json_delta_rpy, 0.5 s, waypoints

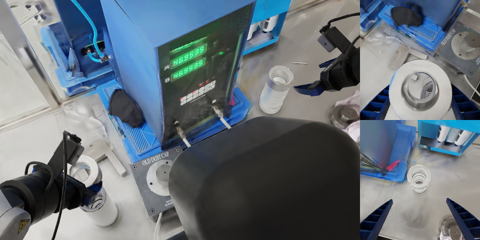R 325 -459 230, 55 14 -82, 26 -97 0, 101. L 350 166 198, 34 -46 -82, -81 -59 -1, 83. Camera 15 81 955, 43 -22 -88, -45 -89 0

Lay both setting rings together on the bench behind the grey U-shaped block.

{"right": {"position": {"x": 0.1, "y": -0.1, "z": -0.1}, "grip": 1.00}, "left": {"position": {"x": 108.2, "y": -3.0, "z": -49.2}, "rotation": {"roll": 0.1, "pitch": 0.2, "yaw": 13.6}, "grip": 0.42}}
